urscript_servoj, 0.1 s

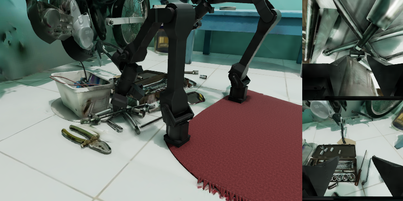R joints 1 71 74 -45 -1 1, 354 -217 289, 75 3 -66, 3 -100 -1, 86. L joints -7 90 43 -23 -14 130, 315 235 30, 36 20 -91, -69 72 -11, 50. Camera -348 712 409, 64 -66 -40, -72 -70 0
servoj([0.0250, 1.2320, 1.2905, -0.7771, -0.0122, 0.0116]) # right
rq_move(0) # right
servoj([-0.1246, 1.5680, 0.7499, -0.4033, -0.2484, 2.2748]) # left
rq_move(106) # left

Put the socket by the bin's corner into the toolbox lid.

servoj([-0.1211, 1.5953, 0.7486, -0.3734, -0.2484, 2.2819]) # left
rq_move(105) # left
